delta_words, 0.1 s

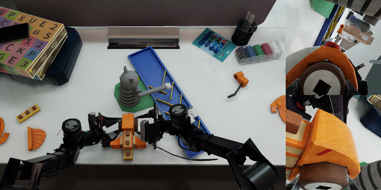R -36 856 325, -91 36 22, 0 -51 86, 51. L -107 853 322, 84 27 46, 0 -87 50, 51. Camera 938, -2 88 47, 100 2 0

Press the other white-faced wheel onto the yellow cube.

R left 9 up 9 near 6 tipaway 1 ccw 3 close 41 L right 9 up 3 near 7 cw 4 close 41
